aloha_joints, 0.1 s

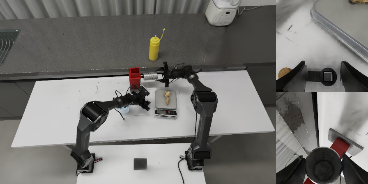R joints 0 123 -91 65 53 35, 503 -126 113, 36 74 -57, -81 -7 -59, 50. L joints -39 115 -66 -67 11 77, 356 -49 35, 39 -53 -75, -81 -58 -2, 45. Camera -162 13 983, 53 -1 -85, -3 -100 -1
[-0.681, 2.009, -1.161, -1.168, 0.187, 1.347, 0.46, 0.007, 2.139, -1.595, 1.131, 0.926, 0.608, 0.50]

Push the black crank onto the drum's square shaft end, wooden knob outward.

[-0.679, 2.019, -1.148, -1.229, 0.209, 1.411, 0.38, 0.026, 2.131, -1.583, 1.134, 0.902, 0.617, 0.08]
